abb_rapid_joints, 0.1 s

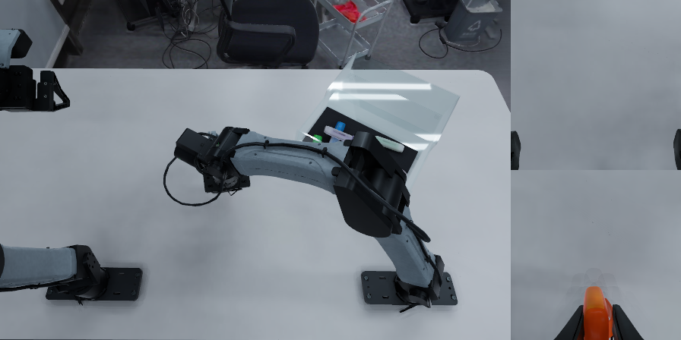R joints 64 129 105 -55 13 53, 242 65 51, 28 7 -96, 18 -98 -2, 18. L joints 14 78 98 -84 7 11, 275 396 308, 44 -1 -90, 1 -100 2, 98. Camera -91 -9 733, 47 0 -88, 1 -100 0
T_ROB_R: MoveAbsJ [64.1,129.2,104.6,-54.6,12.7,53.0], vmax, fine, tool0;
T_ROB_R: g_MoveTo 17.6;
T_ROB_L: MoveAbsJ [13.6,77.6,97.9,-84.4,6.7,10.9], vmax, fine, tool0;
T_ROB_L: g_MoveTo 98.2;

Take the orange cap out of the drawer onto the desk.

T_ROB_R: MoveAbsJ [65.6,130.4,106.5,-53.6,14.3,54.7], vmax, fine, tool0;
T_ROB_R: g_MoveTo 3.0;
